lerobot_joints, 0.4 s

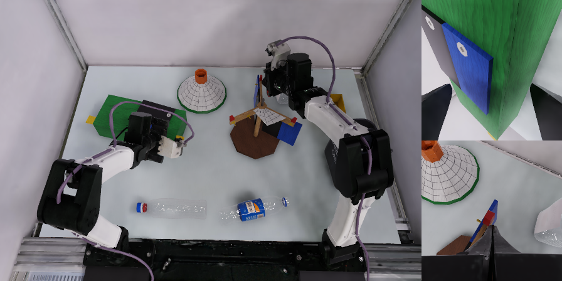R joints 15 108 82 -1 -12 -5, 517 -128 195, 79 44 -43, 48 -88 0, 0. L joints -12 88 40 1 1 92, 386 257 79, 68 -16 -72, -70 18 -70, 90. Camera -180 27 983, 51 2 -86, 2 -100 -1
{"right_j1.pos": 15.4, "right_j2.pos": 107.7, "right_j3.pos": 82.1, "right_j4.pos": -0.8, "right_j5.pos": -12.3, "right_j6.pos": -5.3, "right_grip.pos": 0, "left_j1.pos": -11.7, "left_j2.pos": 87.6, "left_j3.pos": 39.8, "left_j4.pos": 1.2, "left_j5.pos": 0.9, "left_j6.pos": 91.9, "left_grip.pos": 99}

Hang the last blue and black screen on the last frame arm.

{"right_j1.pos": 14.4, "right_j2.pos": 106.1, "right_j3.pos": 93.6, "right_j4.pos": -14.1, "right_j5.pos": -12.1, "right_j6.pos": -5.6, "right_grip.pos": 0, "left_j1.pos": -11.7, "left_j2.pos": 87.6, "left_j3.pos": 39.8, "left_j4.pos": 1.2, "left_j5.pos": 0.9, "left_j6.pos": 91.9, "left_grip.pos": 99}
